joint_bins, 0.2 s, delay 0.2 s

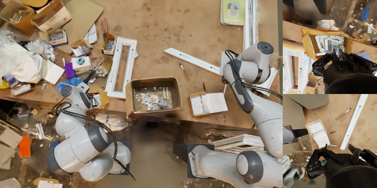R joints 6 -5 -12 -120 -2 114 93, 523 -366 311, 0 0 -100, 99 -15 0, 87. L joints 17 4 15 -151 -7 157 27, 369 551 79, 4 1 -100, -18 98 0, 24. Camera 174 135 1285, 20 1 -98, 4 -100 0

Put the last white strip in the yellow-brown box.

128 128 128 128 128 128 128 255 129 128 127 128 128 128 128 70
